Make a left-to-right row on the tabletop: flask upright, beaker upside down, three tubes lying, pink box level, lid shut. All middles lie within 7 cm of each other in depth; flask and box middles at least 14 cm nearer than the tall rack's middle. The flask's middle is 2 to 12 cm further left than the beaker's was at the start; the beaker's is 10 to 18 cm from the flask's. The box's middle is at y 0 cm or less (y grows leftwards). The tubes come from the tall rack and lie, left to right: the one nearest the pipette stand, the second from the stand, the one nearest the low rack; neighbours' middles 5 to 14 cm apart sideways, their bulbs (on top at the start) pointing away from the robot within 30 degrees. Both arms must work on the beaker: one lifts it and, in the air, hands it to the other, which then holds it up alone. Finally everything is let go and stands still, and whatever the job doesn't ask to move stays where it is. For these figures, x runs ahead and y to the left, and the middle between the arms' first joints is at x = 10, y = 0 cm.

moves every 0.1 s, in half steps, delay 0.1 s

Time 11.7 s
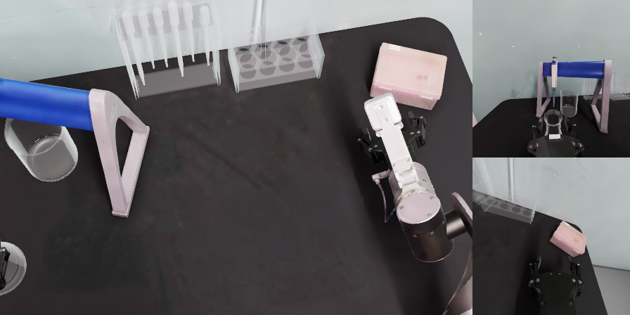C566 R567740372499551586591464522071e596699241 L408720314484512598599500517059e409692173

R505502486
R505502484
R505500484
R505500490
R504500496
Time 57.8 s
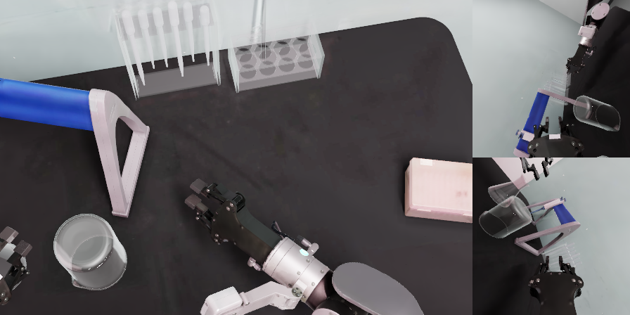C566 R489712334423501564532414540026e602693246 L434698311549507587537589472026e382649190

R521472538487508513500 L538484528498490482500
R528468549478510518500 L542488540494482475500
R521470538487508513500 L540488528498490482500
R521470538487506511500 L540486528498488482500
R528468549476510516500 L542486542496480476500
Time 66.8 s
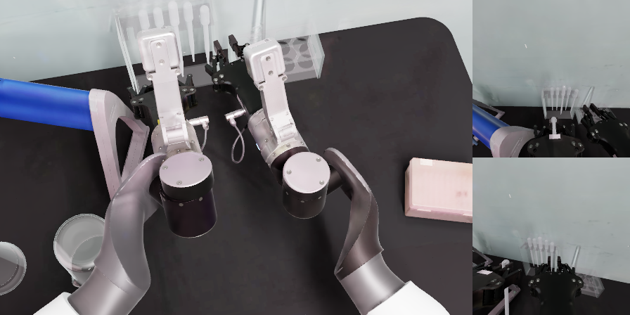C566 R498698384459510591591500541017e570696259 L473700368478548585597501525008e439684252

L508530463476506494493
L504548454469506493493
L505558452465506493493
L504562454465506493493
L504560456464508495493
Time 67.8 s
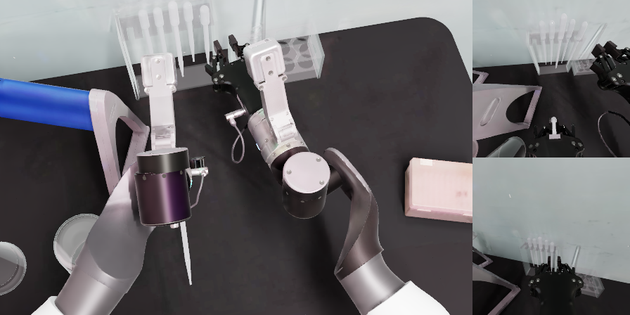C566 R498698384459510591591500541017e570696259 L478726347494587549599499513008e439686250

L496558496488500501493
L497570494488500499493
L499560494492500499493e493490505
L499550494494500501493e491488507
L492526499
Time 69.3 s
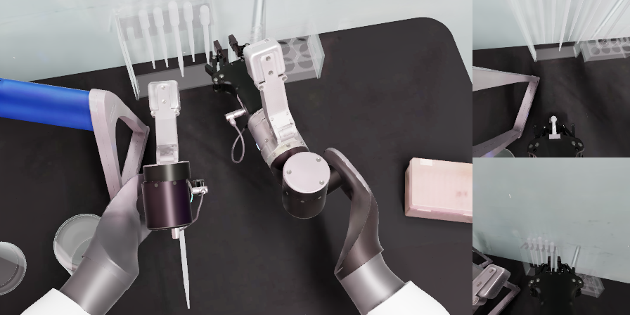C566 R498698384459510591591500541017e570696259 L477748346495591541599500513007e438682252

L498506498
L500506498498500500517
L500504498498500500517
L500502498500500500513
hold
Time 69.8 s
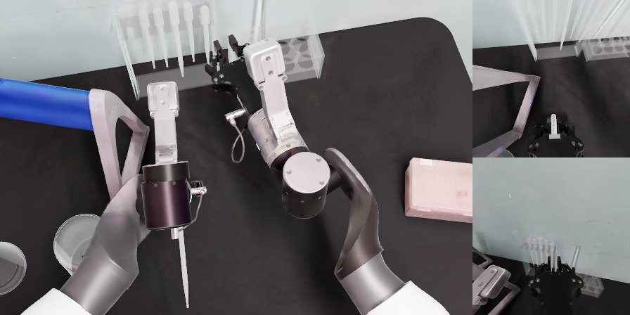C566 R498698384459510591591500541017e570696259 L477748346495591541599500513021e438682252

hold
L498504498
L498504498
L498504498
hold
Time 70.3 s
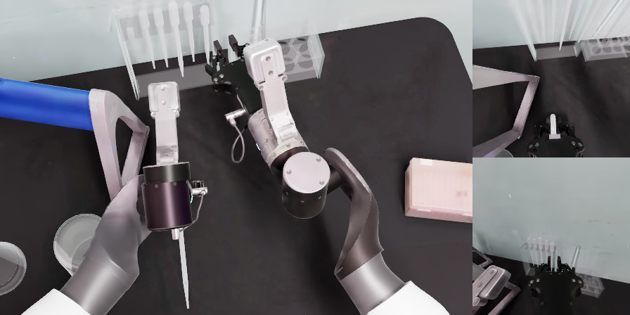C566 R498698384459510591591500541017e570695259 L477748346495591541599500513022e438682252

hold
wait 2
R491502515 L502480500
R481504528 L504462500
R475502536 L506450505
R472502538 L503446508504500500500
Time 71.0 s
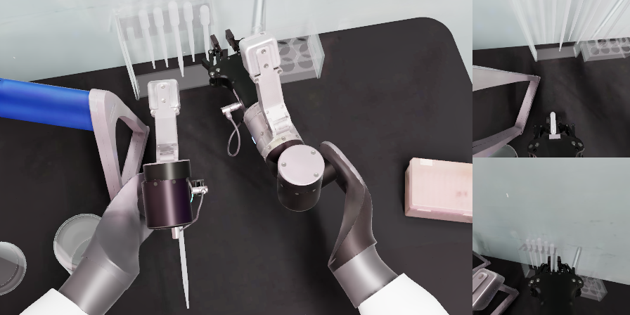C566 R496698388459510591591500541017e567693261 L477745345495591540599500513022e437682252

R476502538 L500450516512500503500
R479502536 L500452520518498504500
R485502531 L498458520520498502500e478486502
R486500525 L500464520520498502500e478486502
R488502525 L496466522520498506500
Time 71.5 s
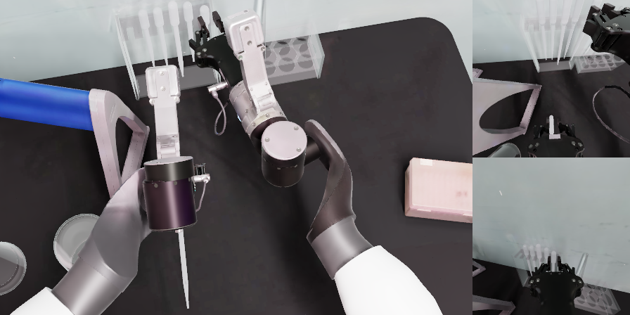C566 R491699397459510591591500541017e558687268 L477734349493586551599500515022e434681252

R488502525e479464526 L500464520520500504500
R493500515e492474519 L500466520520500504500
R497498506 L498468520520498504500
R500498500502500500483 L500470518518498502500
R502502500500500500483 L500470518518498502500
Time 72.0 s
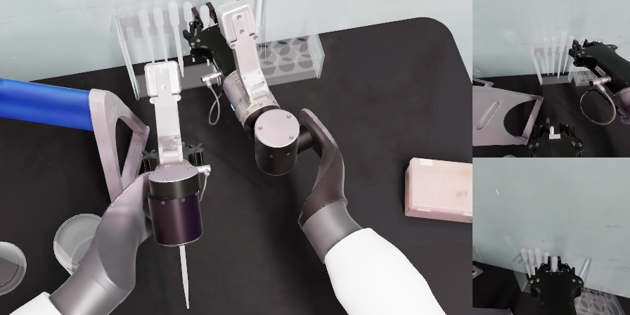C566 R489699400459510591591500541009e555681271 L477724355488574566599500517022e431680252

R502504500500500500491 L500470518520498504500
R502504500500500498494 L500470516520498504500
R503498488498500498494 L500470516518500504500
R502490476494500497494 L498470520518500504500
R506492462492500499494e551524487 L498470522520498504500
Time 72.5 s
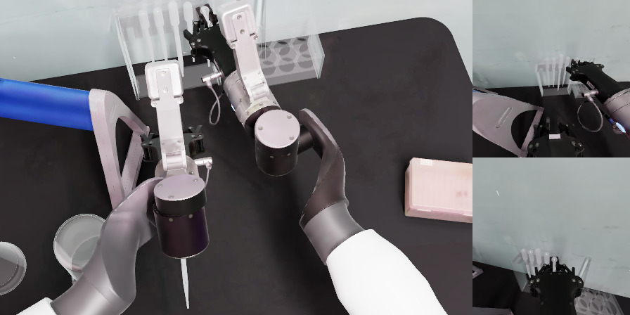C566 R489698398459512591591500541007e558683270 L476717360485561578598501518022e431680252

R510494455490500499494e556524485 L496468524520498504500
R523506448485498493494 L497470528520498502500
R535512445479498490494 L495470530520498504500
R549516446477500488494 L493472528518500504500
R553518449477500488494 L495474528516500503500
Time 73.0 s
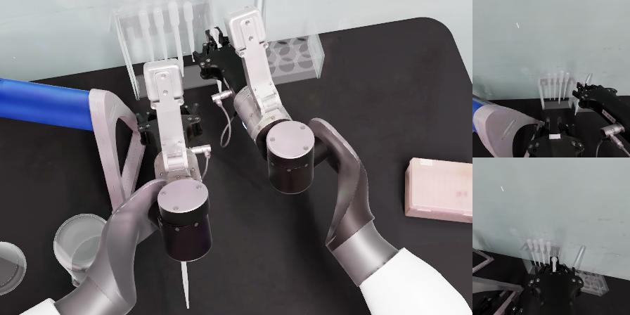C566 R495698387460526588591502541007e570688267 L475710366482547586598500520022e431680252

R544516460481500490494 L494480524512498503500
R542520458479502490494 L496480524514498503496
R541526450475504488494 L495476530516500503500
R532520461481502490494 L496482524512500501500
R526526460479502492494 L494480526512500501500
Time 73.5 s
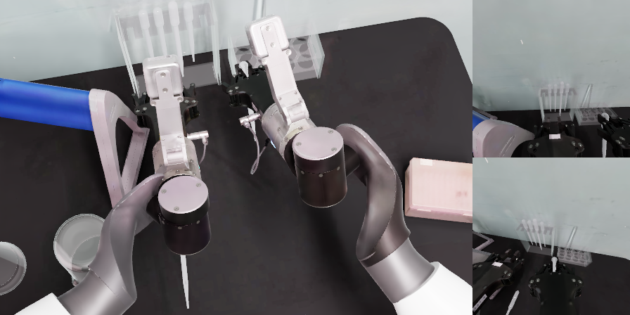C566 R505703376465547581592501539007e578690263 L473706372480536591598500521019e432679253

R529540450473506489494 L493478531516500503500
R520530462481504492494 L494482526512498503500
R510532461480504494494 L494482526512498503500
R515544451475508492494 L493476531516500503500
R506538458480506494494 L494482526512500503500
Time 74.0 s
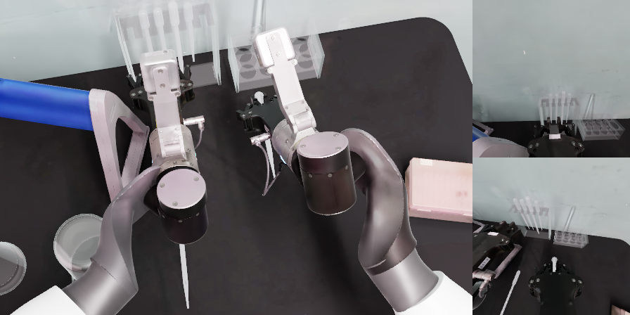C566 R511711366473565572594500535007e577693261 L471701378479524595598500521019e434678254

R506538458480506494494e492506495 L494484524512500503500
R512544453475508492494e490504495 L495480528514500503500
R514534463481504492494 L494484522510498503500
R507528469482504496494 L499490510
R511532467482506494494 L502494504
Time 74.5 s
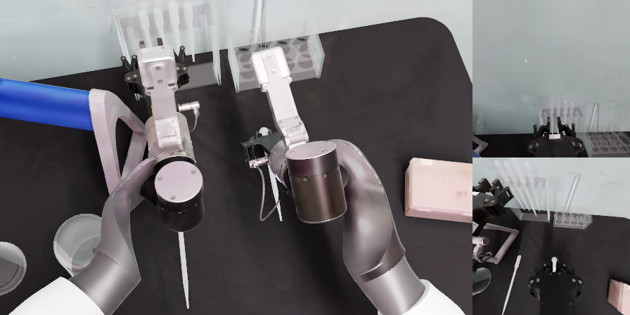C566 R514720356481578560596501529007e572695259 L470698384478515597598500522019e437677256

R505530468484504497494e498500500 L502494502
R506526474486504495494e508496505 L502494502
R509518487492504495494 L502494502
R505510490494502497494 L502494502
R505512488494502497494 L502496502
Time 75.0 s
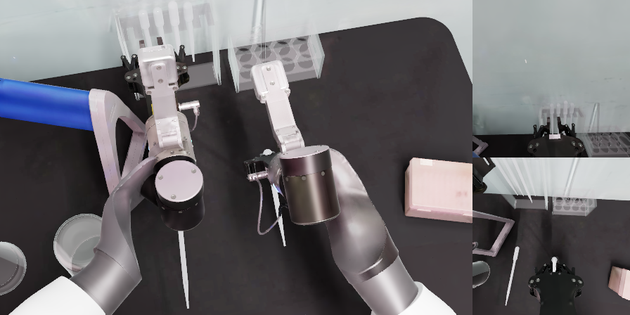C566 R515726350486585551597501525007e571696258 L469698384478514597598500522019e438677256

R503514486492502497494e521488512 L502496500
R503516484492500497494e531482517 L502496500
R515510493497502494494
R509508493496502496494
R503506494e515488509
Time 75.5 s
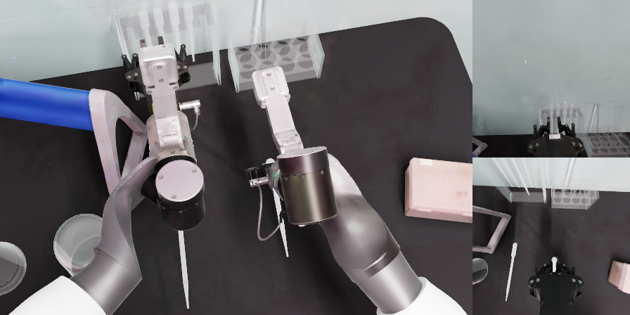C566 R516729347489588547597500524007e573694260 L470698384478514597598500522019e438676256

R500504496e515488509
R506500503
hold
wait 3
R500524500496500500494 L492504517500500500495
R500548500492500499494 L485506535500500500495
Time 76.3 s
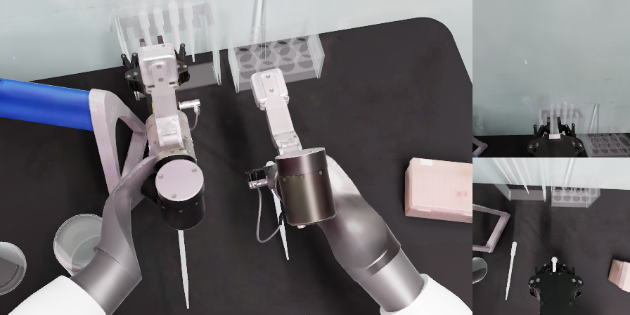C566 R516730346489588546597500524007e575693261 L470698385478514597598500522018e438676257

R502560498492500497494e517484514 L482504539
R500552498492500497494e522478518 L487502533
R508544499494500495494 L491502527
R506524501 L495502516
R502522496 L495502514
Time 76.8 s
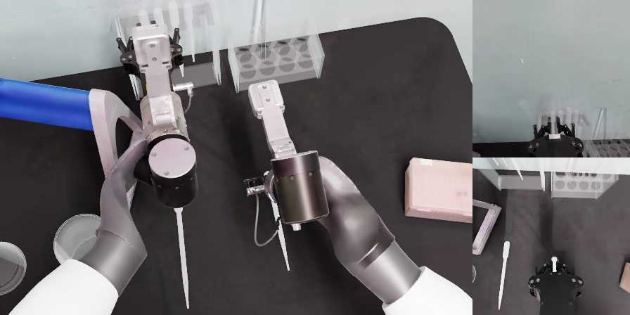C566 R516741347490591541597500523007e577690264 L467699392478514597598501522015e444673259

R502524498e517480514 L497502516
R502526496496500500494e518478518 L495500516
R510516501 L497500512
R504512500 L497502512
R504516500 L497502514
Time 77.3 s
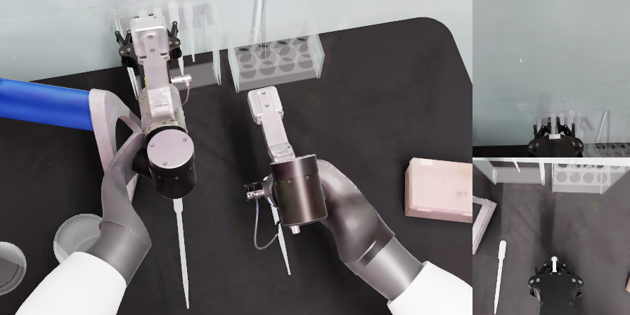C566 R516745346490591539597501524007e580687266 L466699395478514597598501522015e449672261

R504520500e507490507 L495500514
R502520498e509488509 L495500514
R504512498 L497500508
R504506498
R502504498
